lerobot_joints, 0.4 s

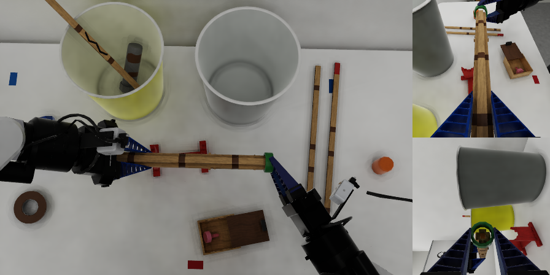R joints 2 -56 50 -106 -55 -40 -22, 347 -147 171, 88 48 1, 0 1 -100, 39. L joints -38 66 -44 -96 -58 -54 -10, 349 102 172, -1 -82 -57, -100 1 0, 28. Camera 183 -17 1034, 24 0 -97, 1 -100 0
{"right_j1.pos": 1.9, "right_j2.pos": -55.9, "right_j3.pos": 49.8, "right_j4.pos": -105.9, "right_j5.pos": -54.5, "right_j6.pos": -39.7, "right_j7.pos": -21.9, "right_grip.pos": 38, "left_j1.pos": -37.8, "left_j2.pos": 65.9, "left_j3.pos": -43.7, "left_j4.pos": -95.8, "left_j5.pos": -58.1, "left_j6.pos": -53.8, "left_j7.pos": -10.3, "left_grip.pos": 27}

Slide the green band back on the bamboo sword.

{"right_j1.pos": 2.1, "right_j2.pos": -54.9, "right_j3.pos": 49.7, "right_j4.pos": -106.3, "right_j5.pos": -54.8, "right_j6.pos": -38.9, "right_j7.pos": -22.9, "right_grip.pos": 26, "left_j1.pos": -37.8, "left_j2.pos": 65.9, "left_j3.pos": -43.7, "left_j4.pos": -95.8, "left_j5.pos": -58.1, "left_j6.pos": -53.8, "left_j7.pos": -10.3, "left_grip.pos": 11}
